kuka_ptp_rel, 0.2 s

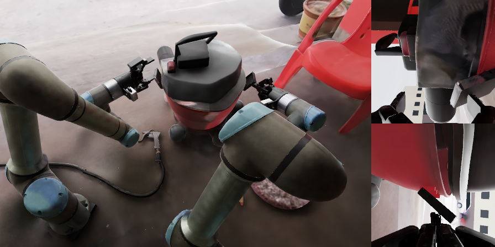R joints 65 -63 110 -180 -26 46, 712 -224 254, 65 69 -31, 22 23 95, 0. L joints 71 -67 132 -247 -99 -90, 588 191 317, 88 -48 1, 0 0 -100, 87. Camera -73 -208 975, 55 21 -81, 36 -93 0

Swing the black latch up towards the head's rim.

L: PTP_REL {A1 -0.31, A2 -0.12, A3 -0.05, A4 0.16, A5 0.30, A6 0.00}
L: GRIP(87.6)
